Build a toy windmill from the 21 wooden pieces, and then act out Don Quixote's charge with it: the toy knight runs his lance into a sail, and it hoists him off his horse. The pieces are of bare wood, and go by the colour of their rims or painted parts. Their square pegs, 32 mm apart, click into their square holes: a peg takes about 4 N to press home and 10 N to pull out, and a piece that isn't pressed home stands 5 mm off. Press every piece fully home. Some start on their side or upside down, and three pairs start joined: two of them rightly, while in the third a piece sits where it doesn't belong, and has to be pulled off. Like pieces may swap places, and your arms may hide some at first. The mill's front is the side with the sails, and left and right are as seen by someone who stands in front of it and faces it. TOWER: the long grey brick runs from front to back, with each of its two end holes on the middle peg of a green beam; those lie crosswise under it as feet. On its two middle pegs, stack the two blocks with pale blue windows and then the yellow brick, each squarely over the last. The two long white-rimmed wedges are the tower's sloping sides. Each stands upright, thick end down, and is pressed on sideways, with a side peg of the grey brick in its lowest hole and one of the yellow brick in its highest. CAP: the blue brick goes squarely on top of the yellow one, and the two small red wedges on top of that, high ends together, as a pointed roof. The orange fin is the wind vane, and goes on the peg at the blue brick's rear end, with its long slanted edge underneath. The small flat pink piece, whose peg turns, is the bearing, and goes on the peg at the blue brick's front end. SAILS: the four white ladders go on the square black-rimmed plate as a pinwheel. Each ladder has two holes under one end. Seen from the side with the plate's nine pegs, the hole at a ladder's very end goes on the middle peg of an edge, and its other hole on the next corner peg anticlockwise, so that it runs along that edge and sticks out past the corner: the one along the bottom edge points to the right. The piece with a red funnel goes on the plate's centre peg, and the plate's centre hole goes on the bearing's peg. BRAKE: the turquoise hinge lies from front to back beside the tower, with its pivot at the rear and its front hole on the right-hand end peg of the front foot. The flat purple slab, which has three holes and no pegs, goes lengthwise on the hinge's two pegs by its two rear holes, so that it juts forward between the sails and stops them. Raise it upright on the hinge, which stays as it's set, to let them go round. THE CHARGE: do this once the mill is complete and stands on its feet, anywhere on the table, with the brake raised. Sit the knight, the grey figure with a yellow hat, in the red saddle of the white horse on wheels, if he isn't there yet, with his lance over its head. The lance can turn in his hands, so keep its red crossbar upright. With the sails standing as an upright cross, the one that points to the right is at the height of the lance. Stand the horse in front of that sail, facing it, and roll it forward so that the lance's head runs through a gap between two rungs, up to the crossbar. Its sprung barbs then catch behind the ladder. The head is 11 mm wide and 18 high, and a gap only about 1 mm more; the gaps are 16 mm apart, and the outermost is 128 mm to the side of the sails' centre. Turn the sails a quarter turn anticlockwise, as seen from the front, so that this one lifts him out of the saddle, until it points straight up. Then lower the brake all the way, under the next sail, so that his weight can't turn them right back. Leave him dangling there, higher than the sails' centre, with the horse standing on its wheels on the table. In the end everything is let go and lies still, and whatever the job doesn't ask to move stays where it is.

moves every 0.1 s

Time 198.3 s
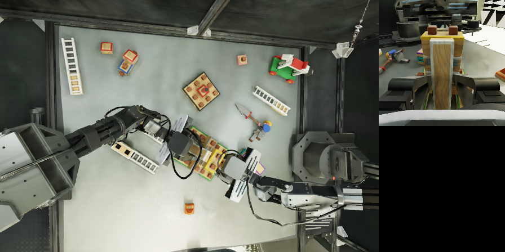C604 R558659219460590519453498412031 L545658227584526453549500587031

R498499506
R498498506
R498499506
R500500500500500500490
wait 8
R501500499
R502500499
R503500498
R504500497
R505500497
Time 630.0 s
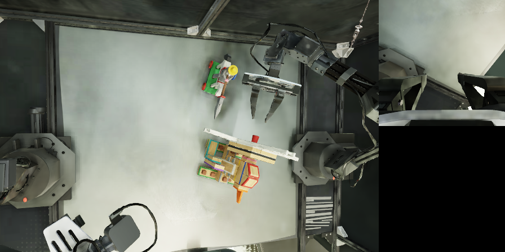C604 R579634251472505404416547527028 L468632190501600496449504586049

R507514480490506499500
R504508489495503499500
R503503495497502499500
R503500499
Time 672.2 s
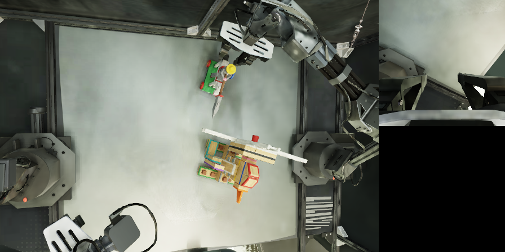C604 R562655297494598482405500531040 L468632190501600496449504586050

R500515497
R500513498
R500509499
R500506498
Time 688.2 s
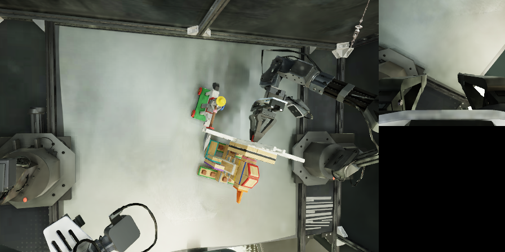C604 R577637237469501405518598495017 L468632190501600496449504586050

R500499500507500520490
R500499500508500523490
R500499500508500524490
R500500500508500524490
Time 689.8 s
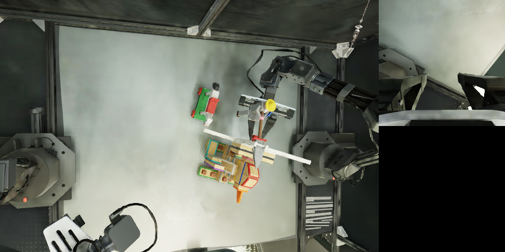C604 R577637237469502405414542529017 L468632190501600496449504586050

R501500500505500514490
R501500500503500510490
R501500500502500506490
hold
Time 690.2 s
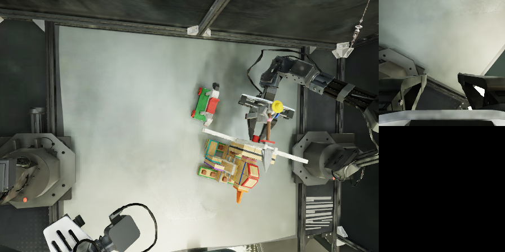C604 R577637237469502405410531531017 L468632190501600496449504586050

hold
hold
hold
hold
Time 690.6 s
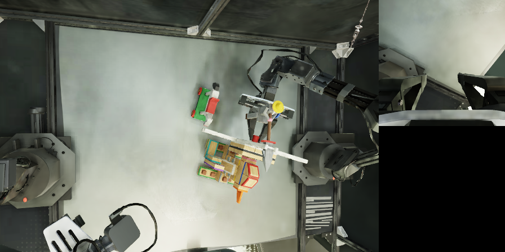C604 R577637237469502405410530531017 L468632190501600496449504586050

hold
hold
L507502497499505498500
L514504495498509495500
L530510491496518490460
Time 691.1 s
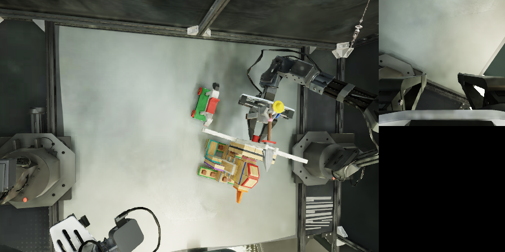C604 R577637237469502405410530531017 L472633189505600494457508590043

L543514489495525485460
L556520490496533478464
L564523491498538473483
L568523496503540468500
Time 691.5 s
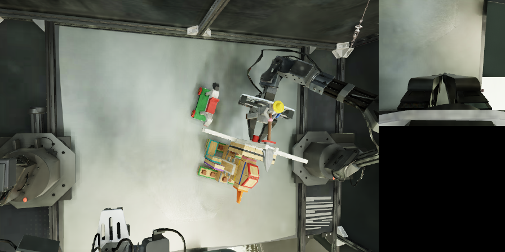C604 R577637237469502405410530531017 L489638186524596485496517599000

L568521501506540466500
L564519508513538464500
L562516514516534463500
L557511519522532462500
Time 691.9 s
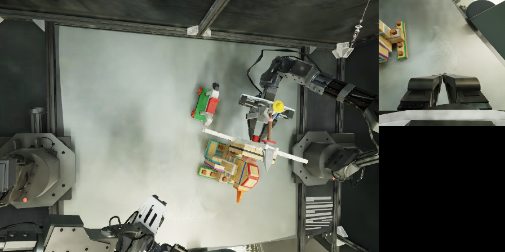C604 R577637237469502405410530531017 L515646189557579478552485584000

L553509525525528462500
L547505529530524463500
L542502532533521464500
L538501535537517466500
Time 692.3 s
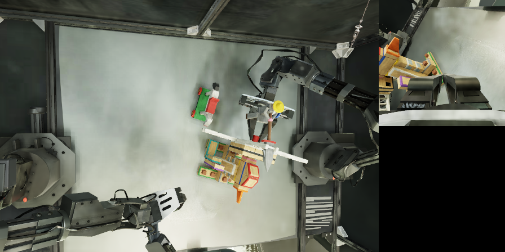C604 R577637237469502405410530531017 L530648198579558482558438553000

L535499536540514466500
L529502534536508472500
L524502531532505476500
L516503523522502483500
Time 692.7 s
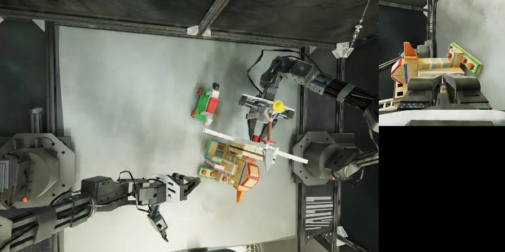C604 R577637237469502405410530531017 L543649210594532492532405502000

L510503516515500488500
L504501509507500494500
L501499504502499497500
L500497503
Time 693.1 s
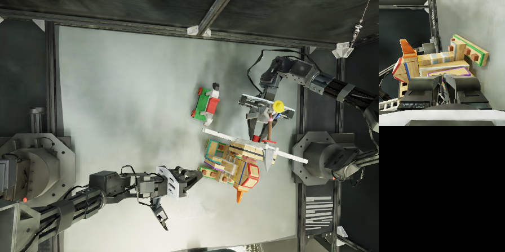C604 R577637237469502405410530531017 L545650213596526495526404492000

L500496502
L500496501
L499497501
L500496501
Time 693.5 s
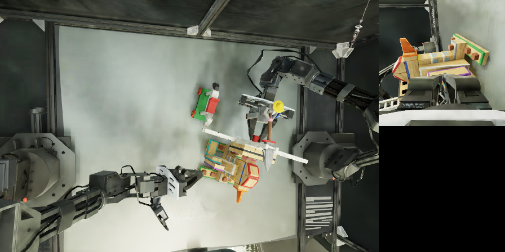C604 R577637237469502405410530531017 L545650213596526495526404492000

L499496500
L499497501
L499497500
L500498500
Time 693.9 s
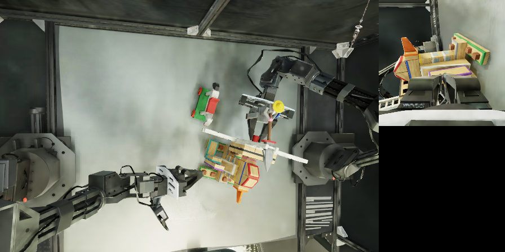C604 R577637237469502405410530531017 L544650213597526496525404493000

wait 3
L502501500
L504501500
L510503499
L515505498
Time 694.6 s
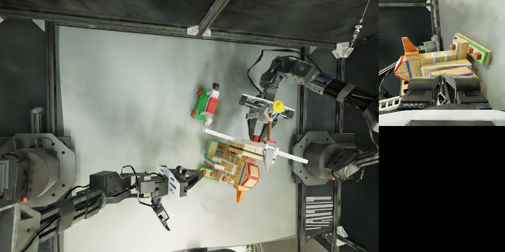C604 R577637237469502405410530531017 L546650213597525496525403493000

L518506499
L519506499
L517505500
L514505501
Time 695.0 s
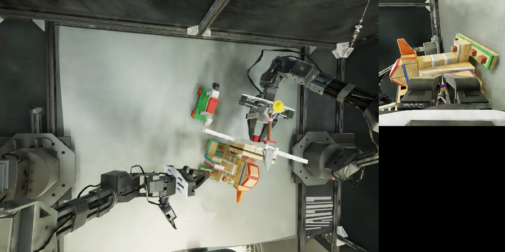C604 R577637237469502405410530531017 L551651213597525495525403492000

L511503505
L509501508
L508499513
L508498517
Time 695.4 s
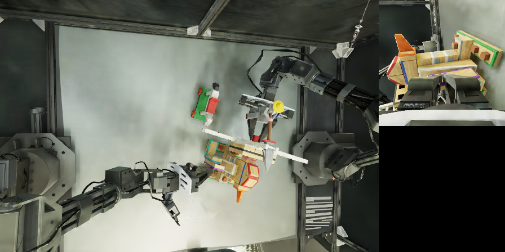C604 R577637237469502405410530531017 L553651215597525495525403492000

L509497519
L510496523
L510497524
L509500524
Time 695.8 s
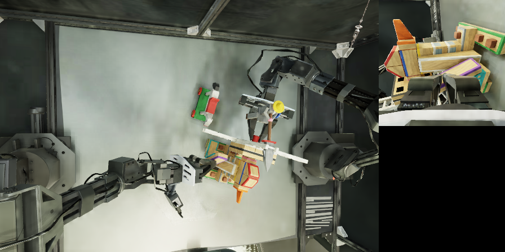C604 R577637237469502405410530530017 L555650222597525495525403492000

L510502523
L510505523
L510508523
L509510521
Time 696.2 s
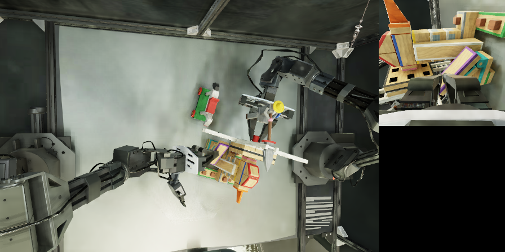C604 R577637237469502405410530530017 L557652228597526495525404492000

L508511520
L508512519
L508513517
L507513515
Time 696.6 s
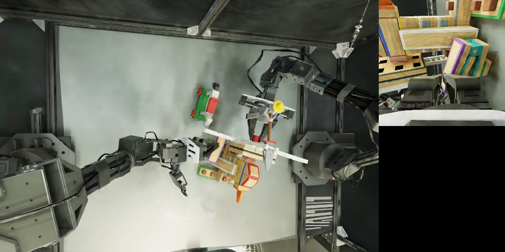C604 R577637237469502405410530530017 L559656234597526495525404492000

L506511511
L505509509
L502503506
L500498505
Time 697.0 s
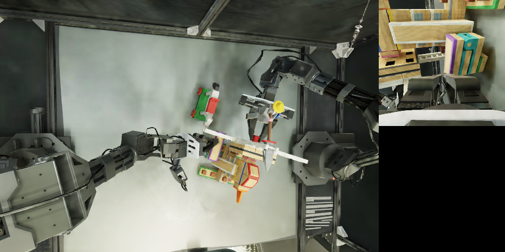C604 R577637237469502405410530530017 L560658236597526495525404492000

L494495504
L489492503
L485490503
L483490503
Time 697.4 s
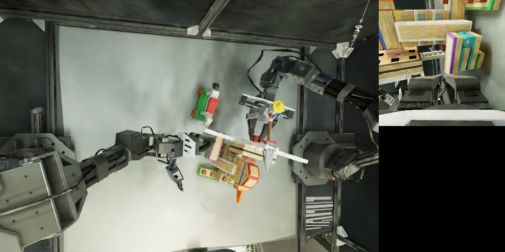C604 R577637237469502405410530530017 L556657237596526495526404492000

L486493501
L489494502
L494496501
L498498501
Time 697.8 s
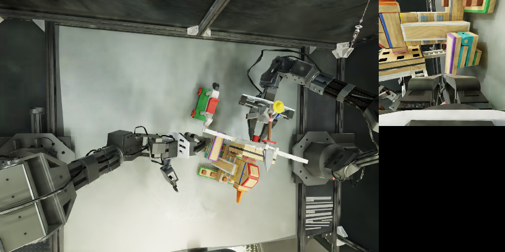C604 R577637237469502405410530530017 L552655237597526495525404492000

L499498501
hold
hold
L500498501
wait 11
R500500500499500498490 L500499496500500503500
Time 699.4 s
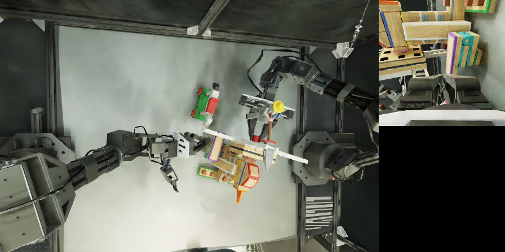C604 R577637237469502405410530530017 L552655237597525495525403493000

R499500500499500497490 L499498493500500506500
R500500500497500493490 L495495483499499513500
R500500500496500490490 L493492474498498518500
R500500500495500487490 L484488463497496524500
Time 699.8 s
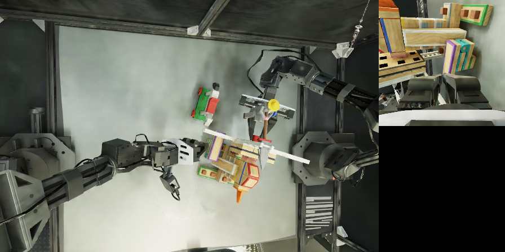C604 R577637237469502405413539530017 L549654232591542497542409496000

R500500500495500485490 L477486458497496528500
R500500500494500484490 L466481454496495529500
R500501500494500484490 L458481454496495529500
R500500500495500486490 L449478453496497528500
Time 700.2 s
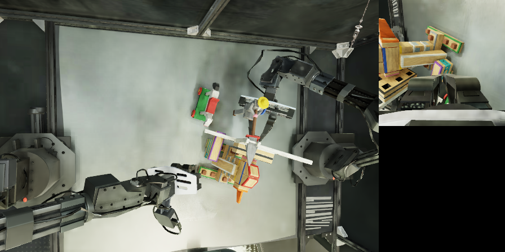C604 R577637237469502405422557527017 L536649217571571499571429504000

R500500500495500487490 L443479454495498528500
R500500500497500491490 L438478457495499527540
R500500500497500493490 L435478460496500526540
R500500500498500496490 L432478466498501524540
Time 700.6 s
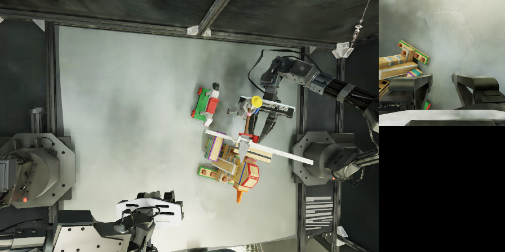C604 R577637237469502405429566525017 L513642203544589495589456510036

L430479470499503524524
L428480476500504523511
L427480481501505523500
L433482487502506520500
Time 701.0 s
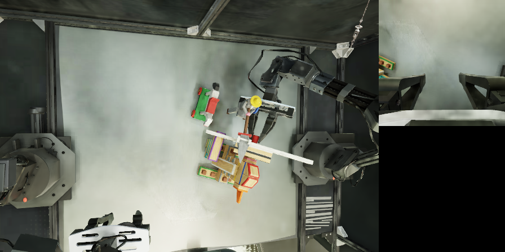C604 R577637237469502405429566524017 L487636195519598493598482507053

L440484492502506518500
L457489496502505514500
L470493498502504510500
L486496498501503506500
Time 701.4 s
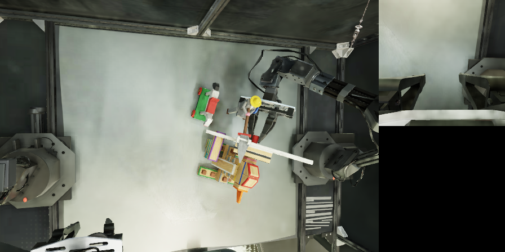C604 R577637237469502405430567524017 L472632194504600494600496503053

L494498497501502503500
L500499497
L501500497
L502500498
